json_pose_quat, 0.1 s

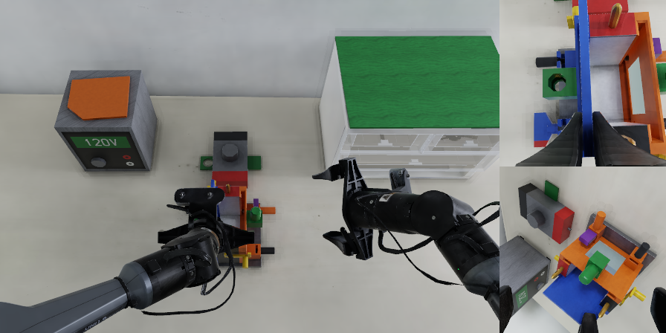R 304 -129 222, 41 52 -75, -79 -20 -58, 99. L 286 81 148, 52 0 -85, 1 -100 0, 6. Camera 4 4 865, 51 0 -86, 1 -100 0
{"right": {"position": [0.304, -0.129, 0.222], "rotation": [0.354, -0.775, 0.523, -0.027], "gripper": 0.099}, "left": {"position": [0.286, 0.081, 0.148], "rotation": [0.000, 0.962, 0.003, 0.272], "gripper": 0.006}}

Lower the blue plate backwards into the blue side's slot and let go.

{"left": {"rotation": [0.001, 0.962, 0.004, 0.272], "gripper": 0.000}}
